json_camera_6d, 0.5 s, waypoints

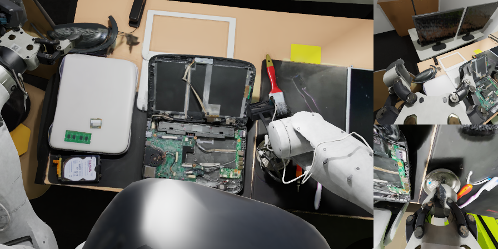R 224 75 994, 0 21 98, 97 -25 5, 4. L -259 -207 735, 48 -77 43, 87 49 -10, 120. Camera 1024, 0 -21 -98
{"right": {"position": [0.224, 0.075, 0.994], "rotation": [-0.259, -0.945, 0.201, 0.966, -0.253, 0.054], "gripper": 0.004}, "left": {"position": [-0.259, -0.207, 0.735], "rotation": [0.132, -0.419, -0.898, 0.867, 0.488, -0.100], "gripper": 0.120}}

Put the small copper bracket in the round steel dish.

{"right": {"position": [0.224, 0.078, 1.007], "rotation": [-0.260, -0.944, 0.202, 0.965, -0.255, 0.055], "gripper": 0.000}, "left": {"position": [-0.259, -0.207, 0.735], "rotation": [0.132, -0.419, -0.898, 0.867, 0.488, -0.100], "gripper": 0.120}}
